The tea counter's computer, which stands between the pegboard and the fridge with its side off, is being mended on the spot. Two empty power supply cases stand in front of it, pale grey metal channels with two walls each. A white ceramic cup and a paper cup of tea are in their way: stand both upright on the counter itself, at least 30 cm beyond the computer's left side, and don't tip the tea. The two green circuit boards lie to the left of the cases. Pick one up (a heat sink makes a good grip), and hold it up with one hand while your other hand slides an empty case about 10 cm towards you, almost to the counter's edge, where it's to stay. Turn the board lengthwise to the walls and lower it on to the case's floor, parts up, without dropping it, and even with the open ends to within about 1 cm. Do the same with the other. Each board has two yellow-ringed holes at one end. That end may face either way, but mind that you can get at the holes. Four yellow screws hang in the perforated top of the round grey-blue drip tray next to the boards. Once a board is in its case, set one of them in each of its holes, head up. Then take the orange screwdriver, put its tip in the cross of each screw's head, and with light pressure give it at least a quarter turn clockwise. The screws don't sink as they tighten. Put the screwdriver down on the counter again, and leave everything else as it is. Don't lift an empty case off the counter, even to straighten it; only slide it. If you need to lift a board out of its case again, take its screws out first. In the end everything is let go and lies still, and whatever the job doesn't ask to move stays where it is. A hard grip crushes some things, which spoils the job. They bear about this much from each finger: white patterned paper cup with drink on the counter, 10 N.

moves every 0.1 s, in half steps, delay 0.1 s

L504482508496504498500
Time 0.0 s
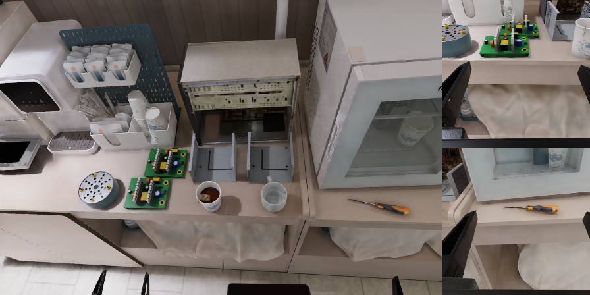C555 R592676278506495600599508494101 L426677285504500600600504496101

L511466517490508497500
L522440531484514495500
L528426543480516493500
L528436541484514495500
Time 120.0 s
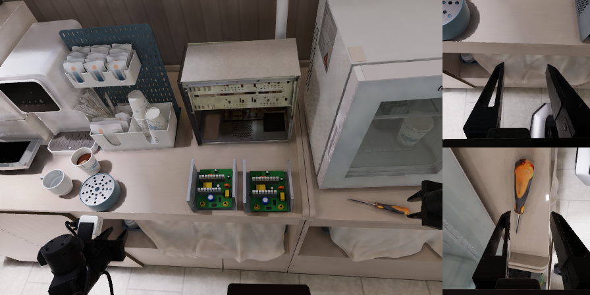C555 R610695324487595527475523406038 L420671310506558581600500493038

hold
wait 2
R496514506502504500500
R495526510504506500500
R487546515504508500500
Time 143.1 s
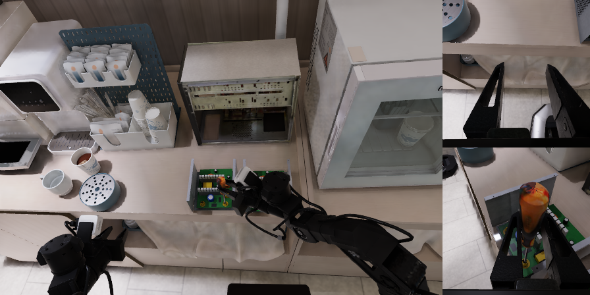C555 R485675339418523553555502584020 L420671310506558581600500493038

R494506492498552500490
R492504494498552500490
R490504495500552498490
R490502497500552500490
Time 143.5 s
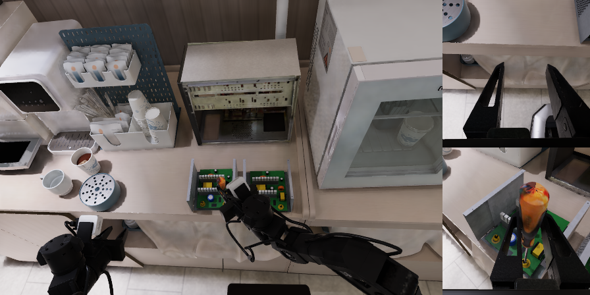C555 R485675340449523583586503551020 L420671310506558581600500493038

R488500499500554500490
R488498501498554500490
R488494501498554502490
R490494500500548502490
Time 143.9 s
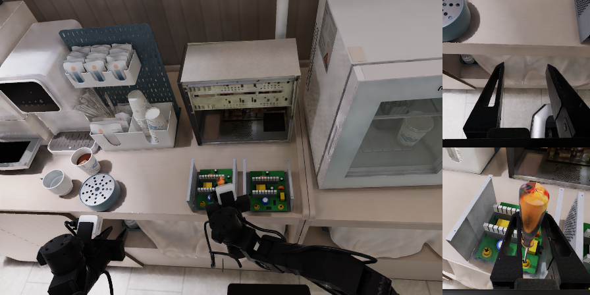C555 R486675340486524596599504513020 L420671310506558581600500493038

R490492500502542500490
R494494502500534498490
R496496502500526498490
R502492500500516498490
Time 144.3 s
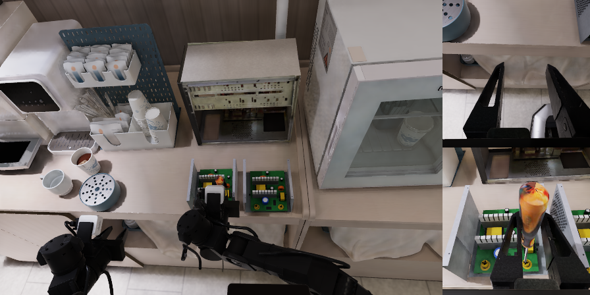C555 R485674340509524597599504490020 L420671310506558581600500493038

R504488500500510496490
R502478500
R498474500
R498476496500492502490
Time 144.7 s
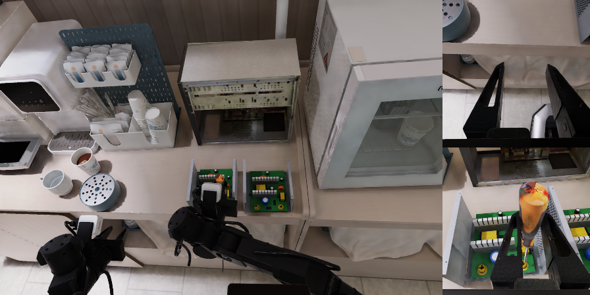C555 R486672340515525596599501484020 L420671310506558581600500493038

R500480490500482502490
R505486474500470500490
R506492462500464500490
R511500447500454498490
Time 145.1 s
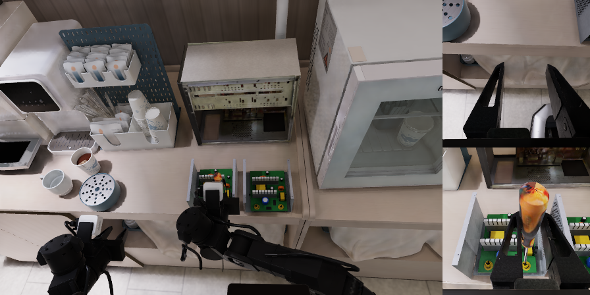C555 R485667337497524597600503503020 L420671310506558581600500493038

R515504439500446498490
R540504452500436500490
R560504467500426500490
R587504488502426500490
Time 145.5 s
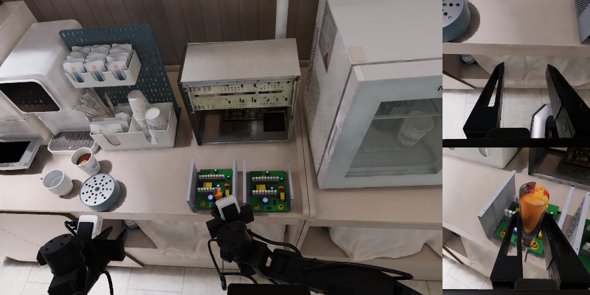C555 R486667327457524587590503544020 L420671310506558581600500493038

R596504495502426498490
R588506504500426498490
R583502514500430500490
R563500551500436500490
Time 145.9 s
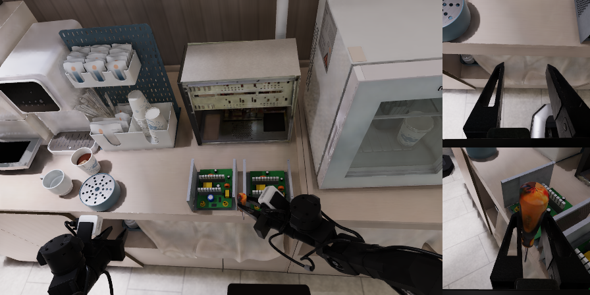C555 R502668323412523542544502590020 L420671310506558581600500493038

R544500582498440498490
R524502585500454500490
R513506567498466500490
R499512530498478500490
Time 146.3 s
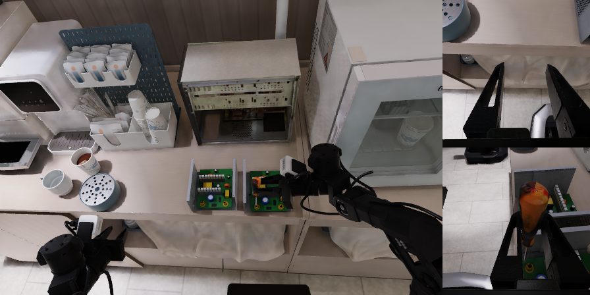C555 R508669335403524507508502600020 L420671310506558581600500493038

R491512510500488500490
R494510498500494500490
R496504500
R498502500
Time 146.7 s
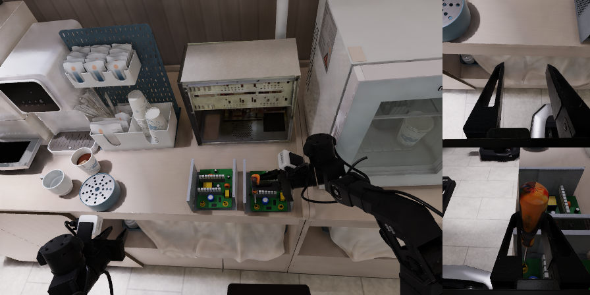C555 R508670336403524503503502600020 L420671310506558581600500493038

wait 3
R502506498500504500490
R504508496502508500490
R504514496
R502512498
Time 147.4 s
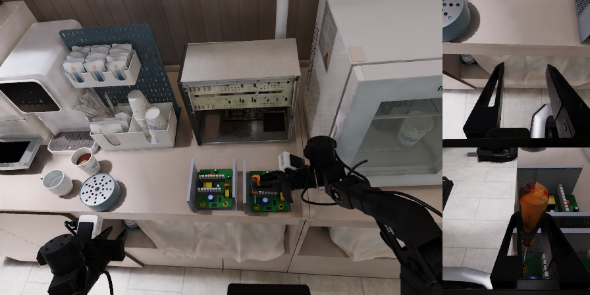C555 R508671336403523505505501600020 L420671310506558581600500493038

R502514500
R500518500
R500516502
R500514502
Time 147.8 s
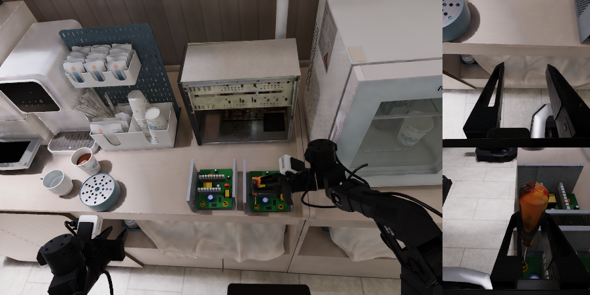C555 R508673336403523505505500600020 L420671310506558581600500493038

R502508502
R502504502
R500504502
hold
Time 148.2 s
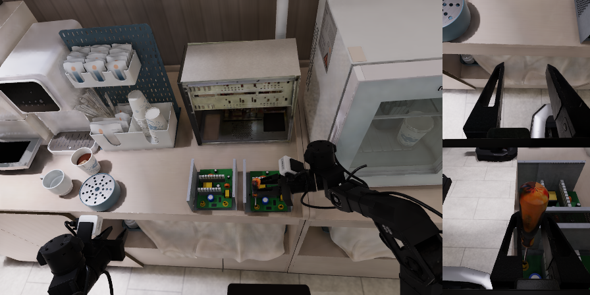C555 R508674336403523505505501600020 L420671310506558581600500493038

R500492502
R500482502
R504476508
R507468514
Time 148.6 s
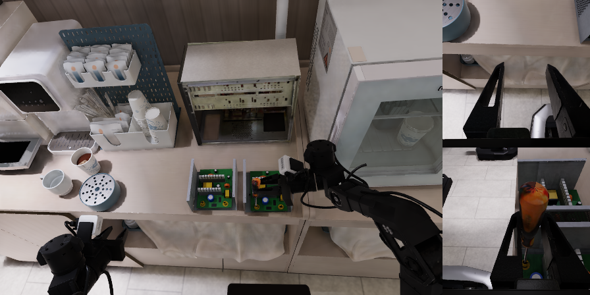C555 R508673336403524505506502600020 L420671310506558581600500493038

R500478508
R496490500
R496498496
R498496496
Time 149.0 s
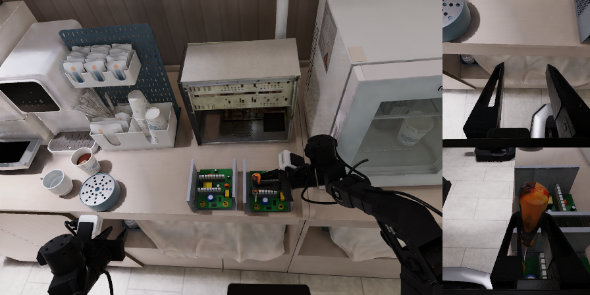C555 R508670337403524506506501600020 L420671310506558581600500493038

hold
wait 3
R504502496
R508508492
R506512494
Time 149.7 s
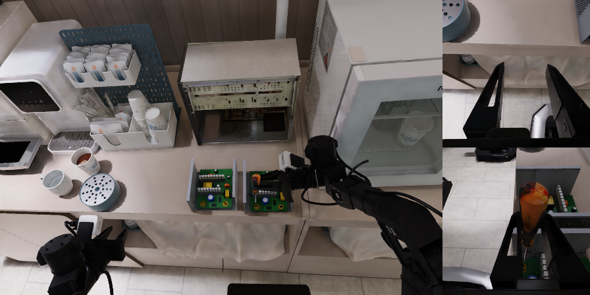C555 R508670336403524505506501600020 L420671310506558581600500493038

R504512498
R502514500
R500518500
R500516500
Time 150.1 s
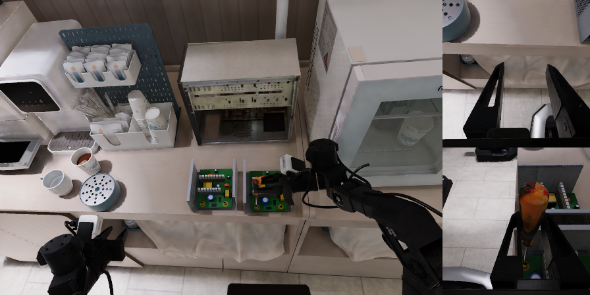C555 R508672335403523506506501600020 L420671310506558581600500493038

R502516502
R502510502
R500506502
hold
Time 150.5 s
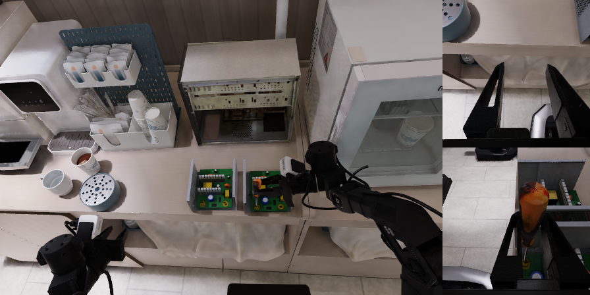C555 R508674335403524505506501600020 L420671310506558581600500493038

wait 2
R504508502
R504516502500504502490
R504516498498512502490
R504514492496516500490
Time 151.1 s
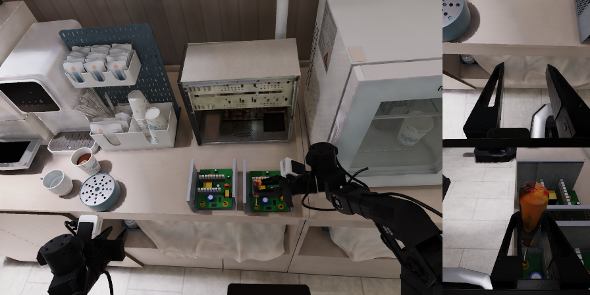C555 R509675335403522507508500600020 L420671310506558581600500493038

R501514490496532496490
R499514488496544496490
R497512486498550498490
R497512488498552498490
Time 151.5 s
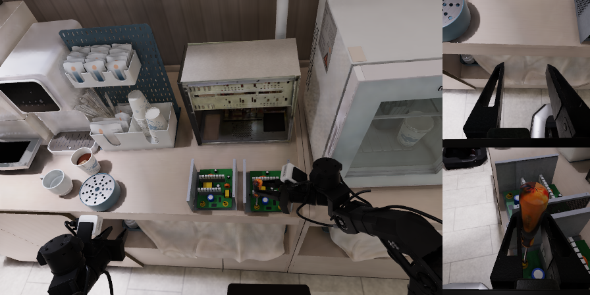C555 R509675336408522533534501594020 L420671310506558581600500493038

R495510488498550498490
R495510488498550498490
R494508490498550498490
R492508490498550498490
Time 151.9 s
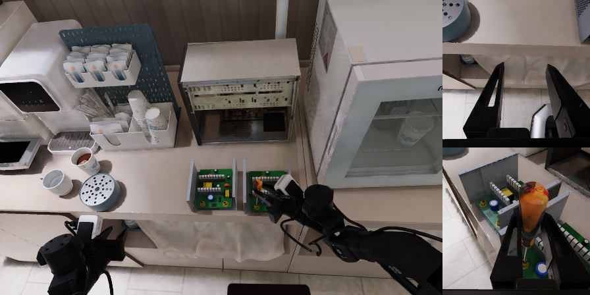C555 R509675336427521565567501574020 L420671310506558581600500493038

R492506492498550500490
R490506493498550500490
R488506495498552498490
R488506497498550498490
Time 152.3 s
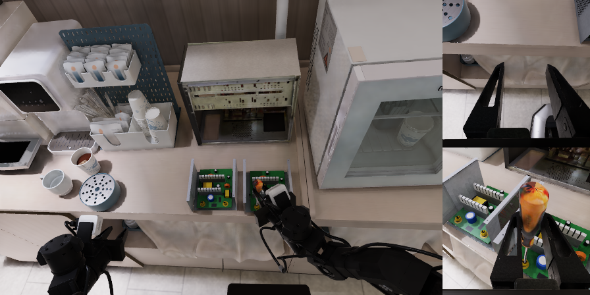C555 R510675336458521588591503542020 L420671310506558581600500493038

R486504497498550500490
R488502499498552500490
R486500501498548498490
R486500501498544498490
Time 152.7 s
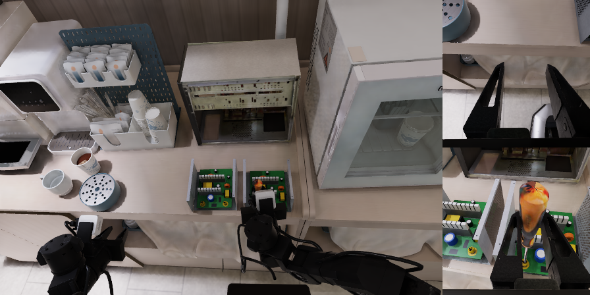C555 R510675336495522597600504504020 L420671310506558581600500493038

R490498502500538498490
R492498502500530498490
R494498502498524500490
R494500502498522498490
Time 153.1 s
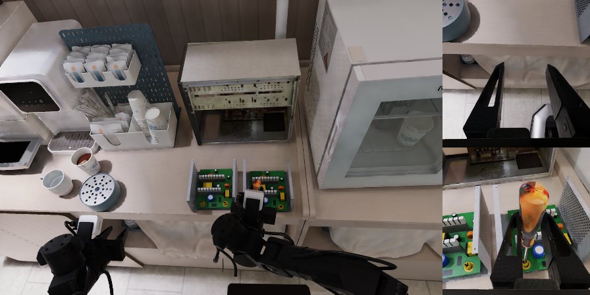C555 R510674336521523595597504478020 L420671310506558581600500493038

R494500502500518498490
R494500502500514496490
R496500502498512498490
R498498502498512498490
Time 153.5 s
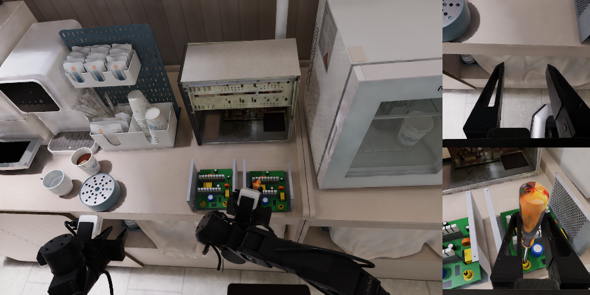C555 R510674336533523592594504465020 L420671310506558581600500493038

R500492500498508496490
R502486500500504494490
R504476502
R502470504
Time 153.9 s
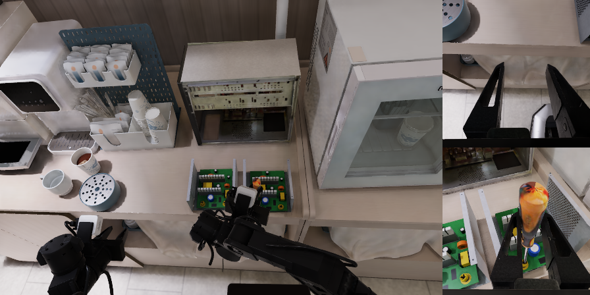C555 R510674336538524589592501461020 L420671310506558581600500493038

R502478504
R502490502
hold
hold
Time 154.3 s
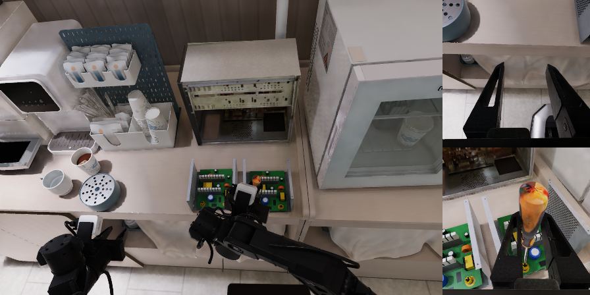C555 R510670336537524590592502461020 L420671310506558581600500493038

R502494496500494498490
R500488492500488498490
R501486480500478502490
R501490474500472502490
R498496460500462502490
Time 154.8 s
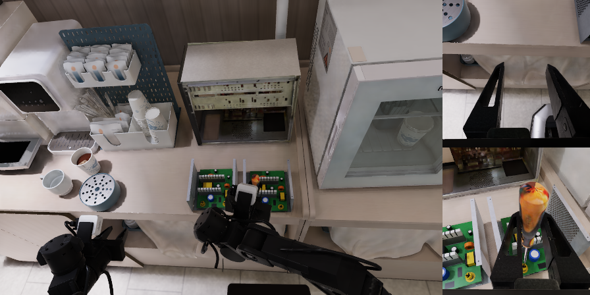C555 R509668334526523594596500474020 L420671310506558581600500493038

R496500452500456502490
R484500453500440502490
R472502459498428502490
R459500480500420504490
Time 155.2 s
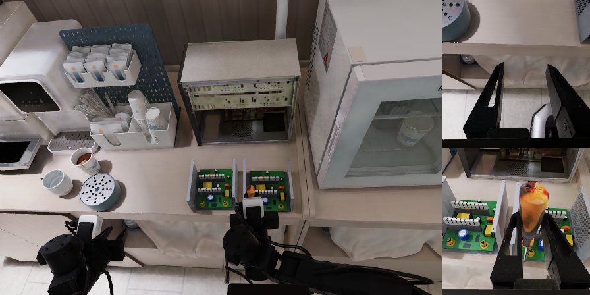C555 R504667327491524597600500509020 L420671310506558581600500493038

R446500501500416502490
R445500517500416502490
R443502519500416502490
R456498534502420502490
